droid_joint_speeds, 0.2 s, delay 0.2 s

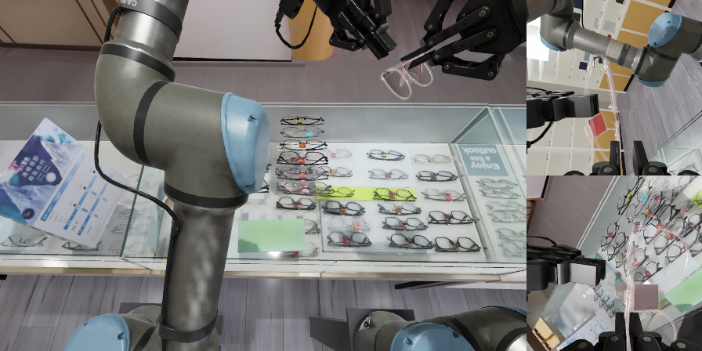R joints -80 -68 -100 -80 121 64, 396 -207 467, 24 54 -81, -67 -51 -54, 7. L joints -104 -138 -20 -179 39 -120, 459 -187 436, -77 -58 -26, 9 31 -95, 14. Camera 70 -3 743, 45 2 -90, 2 -100 -1

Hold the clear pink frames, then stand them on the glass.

[0.00, 0.00, 0.00, 0.00, 0.00, 0.00, 1.00, 0.01, 0.01, -0.02, 0.01, 0.01, 0.02, 0.84]
